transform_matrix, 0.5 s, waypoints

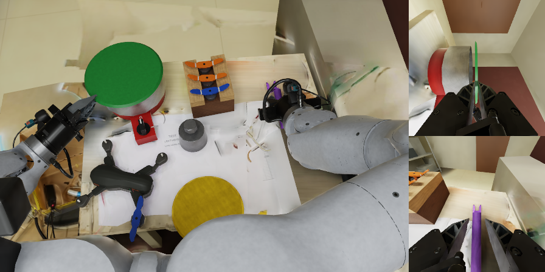R 471 -359 49, 78 8 -62, 10 -99 1, 31. L 480 80 108, 69 -72 0, 0 0 100, 5. Camera -19 -193 876, 44 3 -90, -8 -99 -7
right matrix: 0.618 0.101 0.780 0.471 0.067 -0.995 0.076 -0.359 0.784 0.005 -0.621 0.049; gripper: 0.031
left matrix: 0.720 0.001 0.694 0.480 0.694 0.002 -0.720 0.080 -0.003 1.000 0.001 0.108; gripper: 0.005

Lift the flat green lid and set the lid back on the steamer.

right matrix: 0.618 0.100 0.780 0.472 0.067 -0.995 0.075 -0.359 0.784 0.006 -0.621 0.074; gripper: 0.032
left matrix: 0.720 0.002 0.694 0.480 0.694 0.003 -0.720 0.080 -0.003 1.000 0.001 0.108; gripper: 0.000
